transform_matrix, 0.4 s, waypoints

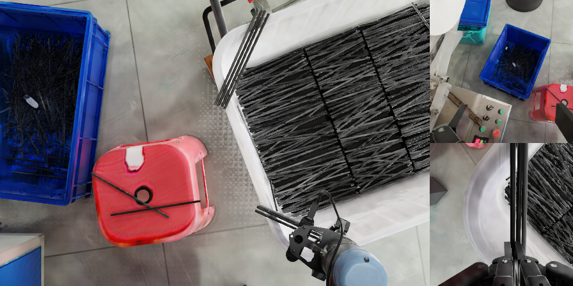R 210 -478 535, -1 0 -100, 72 -70 0, 5. L 381 273 1125, 50 0 -87, -3 -100 -1, 88. Camera 460 -351 1596, 2 2 -100, -34 -94 -2
right matrix: 0.698 0.716 -0.006 0.210 0.716 -0.698 -0.002 -0.478 -0.006 -0.003 -1.000 0.535; gripper: 0.005
left matrix: 0.864 -0.031 0.502 0.381 -0.033 -0.999 -0.005 0.273 0.502 -0.013 -0.865 1.125; gripper: 0.088

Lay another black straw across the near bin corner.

right matrix: 0.698 0.716 -0.005 0.211 0.716 -0.698 -0.004 -0.478 -0.006 -0.001 -1.000 0.533
